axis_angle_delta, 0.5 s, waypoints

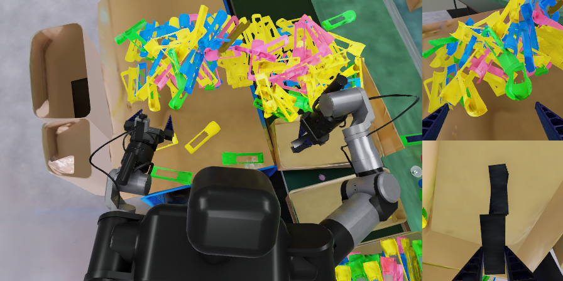R 404 -314 155, -3 8 -100, -84 -54 -2, 26. L 439 228 222, 95 -14 -26, -15 -99 -4, 103. Camera 12 13 1231, 32 1 -95, 6 -100 1

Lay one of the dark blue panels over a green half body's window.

right position: -5.9 17.8 -0.5; rotation: -0.05 0.02 -1.00 24.5; gripper: 2.2
